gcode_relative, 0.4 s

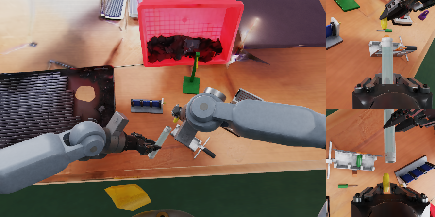R 481 -81 137, 37 13 -92, 46 84 30, 15. L 389 3 85, 12 -64 -76, -75 -56 36, 25. Camera 155 0 901, 43 -3 -90, -5 -100 1

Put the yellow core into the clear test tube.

T1 G91 G1 X-9.0 Y7.6 Z4.1 A0.2 B-3.6 C0.6 S0.0
T2 G91 G1 X0.0 Y0.0 Z0.0 A0.0 B0.0 C0.0 S0.0
